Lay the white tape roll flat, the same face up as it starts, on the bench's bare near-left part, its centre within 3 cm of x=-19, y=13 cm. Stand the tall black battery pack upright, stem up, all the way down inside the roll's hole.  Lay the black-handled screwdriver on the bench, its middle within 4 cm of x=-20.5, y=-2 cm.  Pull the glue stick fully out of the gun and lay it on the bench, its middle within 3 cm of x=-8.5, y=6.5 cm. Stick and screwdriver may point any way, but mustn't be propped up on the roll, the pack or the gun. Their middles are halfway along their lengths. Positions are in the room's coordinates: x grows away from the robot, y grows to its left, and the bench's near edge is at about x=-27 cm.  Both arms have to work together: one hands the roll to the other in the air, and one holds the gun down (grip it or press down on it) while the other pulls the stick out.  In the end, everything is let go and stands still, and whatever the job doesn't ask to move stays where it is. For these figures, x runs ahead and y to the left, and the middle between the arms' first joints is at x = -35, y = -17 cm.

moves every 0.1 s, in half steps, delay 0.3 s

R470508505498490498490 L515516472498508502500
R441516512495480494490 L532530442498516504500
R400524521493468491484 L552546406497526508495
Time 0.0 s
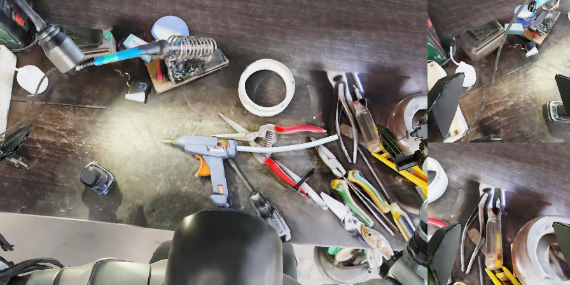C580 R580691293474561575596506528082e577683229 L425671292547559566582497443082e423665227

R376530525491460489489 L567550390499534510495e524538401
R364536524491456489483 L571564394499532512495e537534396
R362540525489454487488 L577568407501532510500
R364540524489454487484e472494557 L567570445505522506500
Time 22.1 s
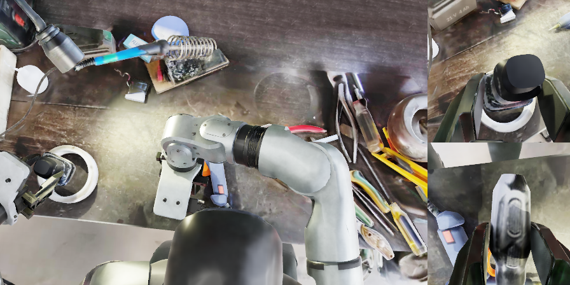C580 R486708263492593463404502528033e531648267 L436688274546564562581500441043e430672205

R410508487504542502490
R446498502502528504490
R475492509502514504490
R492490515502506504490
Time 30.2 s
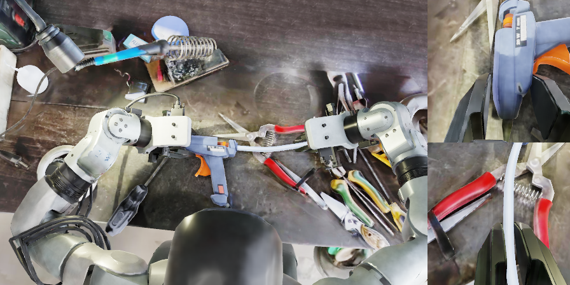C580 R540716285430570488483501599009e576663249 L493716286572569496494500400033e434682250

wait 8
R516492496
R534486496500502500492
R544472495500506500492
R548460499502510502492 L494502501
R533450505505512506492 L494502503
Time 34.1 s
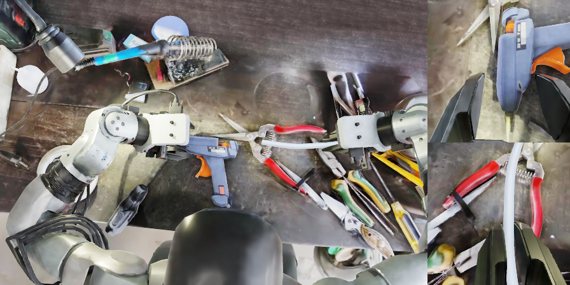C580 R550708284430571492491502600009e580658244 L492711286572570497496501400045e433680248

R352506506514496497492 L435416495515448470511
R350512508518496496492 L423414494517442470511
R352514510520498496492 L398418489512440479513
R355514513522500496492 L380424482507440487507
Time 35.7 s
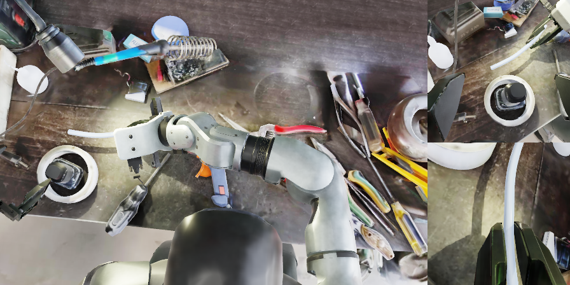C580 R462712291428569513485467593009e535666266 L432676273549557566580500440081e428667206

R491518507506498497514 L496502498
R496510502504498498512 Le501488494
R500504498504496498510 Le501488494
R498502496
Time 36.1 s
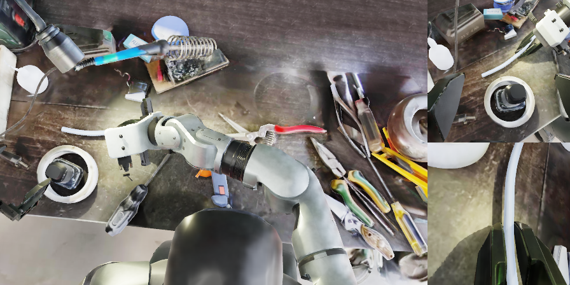C580 R457718293428568515487465593009e528671263 L432676273549557566580500440081e428666206

R498502496
R498502496
R498500496
R498500496
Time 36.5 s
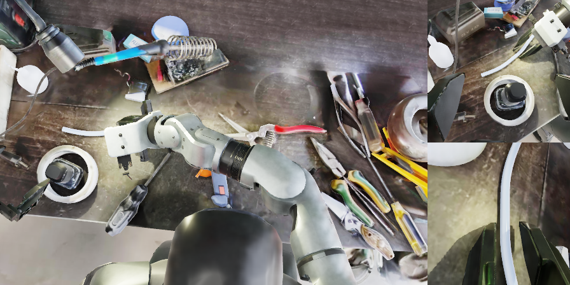C580 R457719294429568516487465593020e527671263 L431676273549557566581499441081e428665205

hold
hold
hold
R513472493
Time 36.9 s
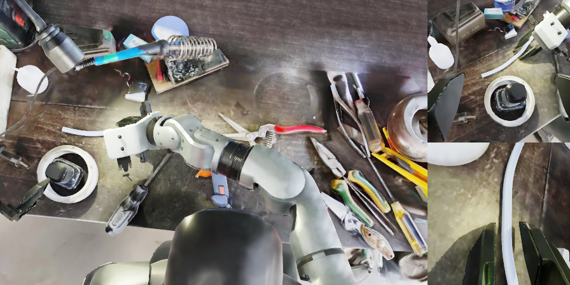C580 R457719293429568516486464592020e527671263 L431676273549557566581500441081e428665205

R525446487
R558426482494506503500
R580422474487510507500
R610434476479516508512
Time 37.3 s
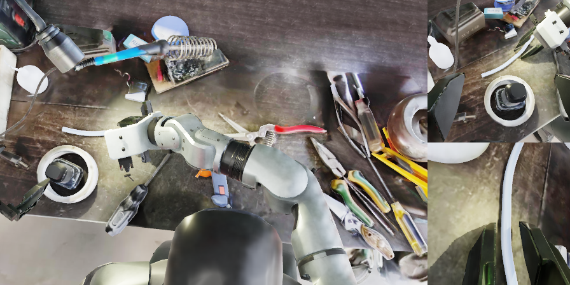C580 R459717293430569516485463592020e530670264 L431676273549557566581500441081e428665205

R613446470475516511512
R620456473473518511520e619498463
R620456475473518511514e611496450
R619452480475518511520
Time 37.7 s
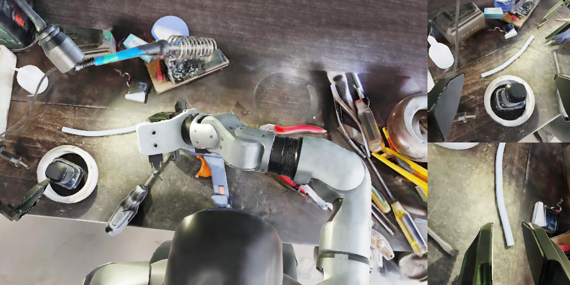C580 R476706292430570517493469595027e548664265 L431676273549557566581500441081e428665205

R623450485477518510514
R615452484477516512521
R609454487479516512514
R589458489483514512521
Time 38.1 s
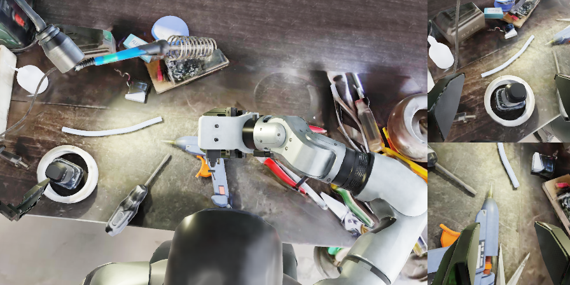C580 R500701289430570515507485599051e568662257 L431676273549557566581500441081e428665205

R576464492487512509514
R542476498493506509508
R519484504497504506500e507504487
R502490504
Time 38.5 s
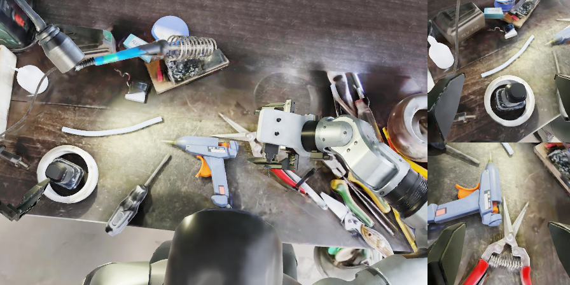C580 R519695286429569514517498598077e580657245 L431676273549557566581500441081e428665205

R505492508
R507492507
R505494506
R504496504
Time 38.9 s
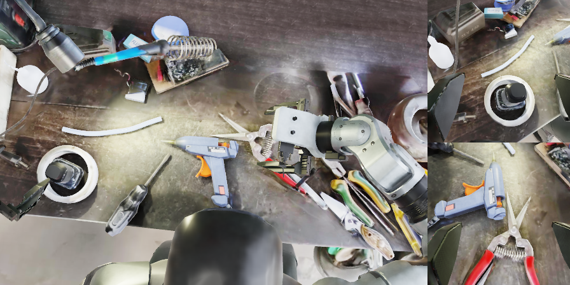C580 R522693285427567512518502598081e581656242 L431676273549557566581500441081e428665205

R502498504
hold
hold
hold
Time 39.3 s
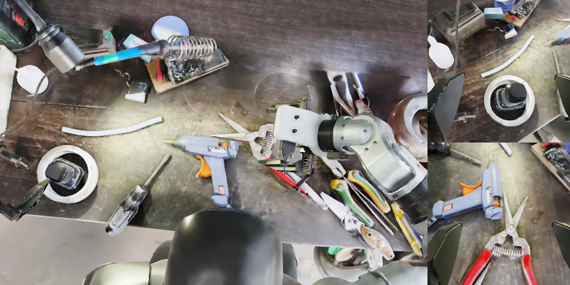C580 R523693286427567513519502598081e581656242 L431676273549557566581500441081e428665205

hold
R529510505498518498484
R557522510497536494484
R584530513493556493472
R590530515493564493480
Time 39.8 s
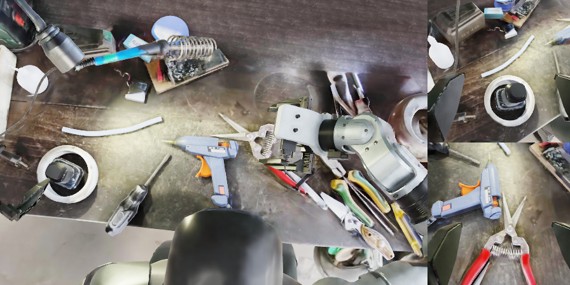C580 R524693286428567514521502598078e582656241 L431676273549557566581500441081e428665205

R596532516493570491472
R598532518493570491481
R598534518493570491480
R602534517491572493489
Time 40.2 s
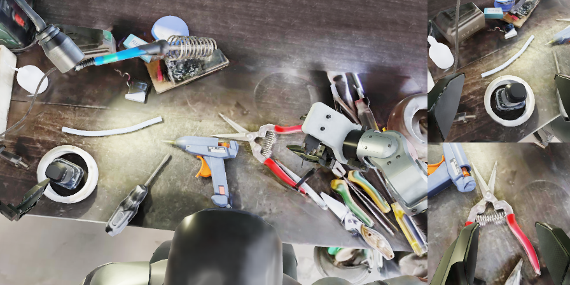C580 R539699288440572534552503585045e584654233 L431676273549557566581500441081e428665205

R596532516493564493494
R586528513493556493500
R553518506495534494500
R526510501496518498500
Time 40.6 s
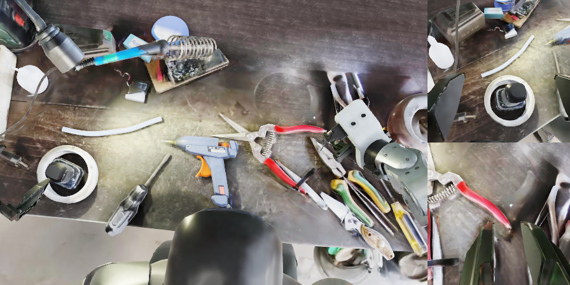C580 R556705291463577551582502557022e585652228 L431676273549557566581500441081e428665205

R508506497498506500500
R504506496
R504504496
hold
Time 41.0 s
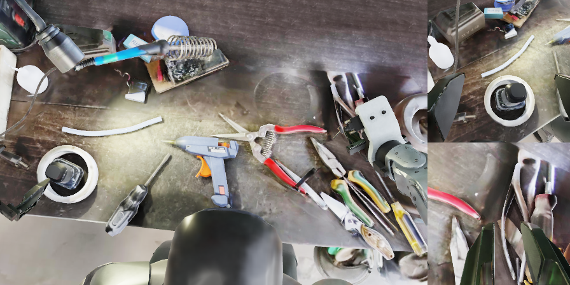C580 R564707293475579556592500540022e586652228 L431676273549557566581500441081e428665205

hold
hold
hold
hold
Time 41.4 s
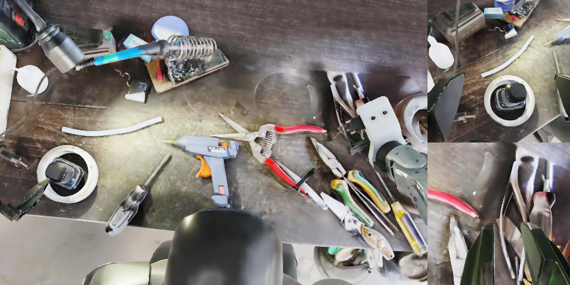C580 R564708293476579556592501539022e586652228 L431676273549557566581500441081e428665205

hold
R495522507
R489542513500502500500
R491554513
R501552510
R505542506
R505534506
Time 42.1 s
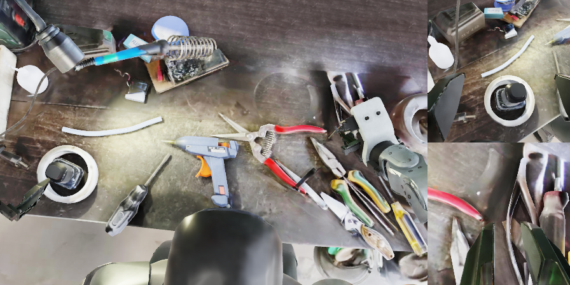C580 R562712293474579555592503539022e585655229 L431676273549557566581500441081e428665205

R504522500
R503520492
R501518486492500499494
R501518486492500499494
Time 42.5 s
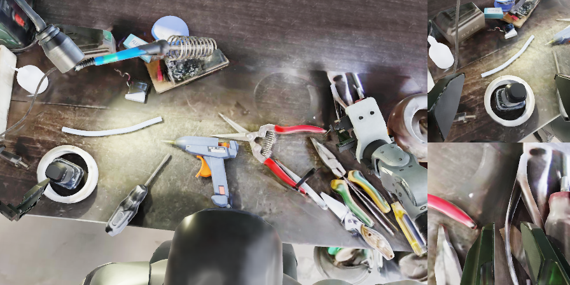C580 R562717296475577559593501538022e585659231 L431676273549557566581500441081e428665205

R499518486492500499489
R497518486492498499491
R496518484492498499492
R499518486492500499494
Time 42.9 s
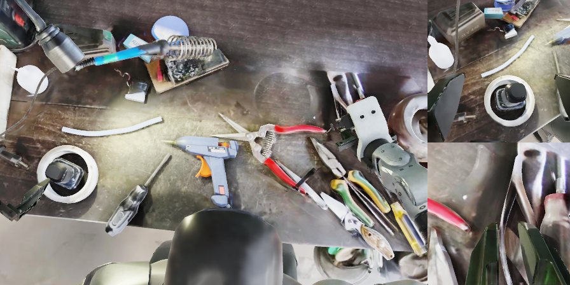C580 R563717297477577560593499537016e585660231 L431676273549557566581500441081e428665205

R501516488494500499495
R503516486492500499500
R505516485494500499500
R505516487494502499500
